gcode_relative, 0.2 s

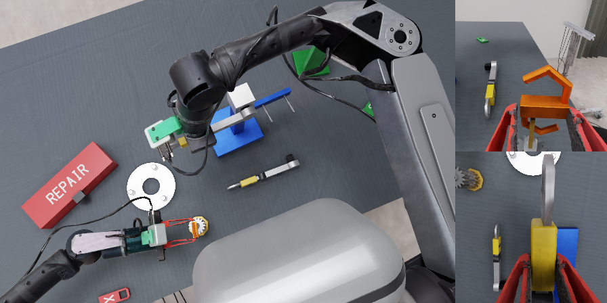R 398 32 269, 0 16 -99, 100 3 0, 15. L 225 117 154, -23 -95 -18, -97 23 3, 36. Camera 204 34 919, 21 -9 -97, -39 -92 0

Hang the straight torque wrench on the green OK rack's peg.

T1 G91 G1 X-1.8 Y-0.1 Z0.0 A0.0 B0.0 C0.0 S0.0
T2 G91 G1 X0.0 Y0.0 Z0.0 A0.0 B0.0 C0.0 S0.0
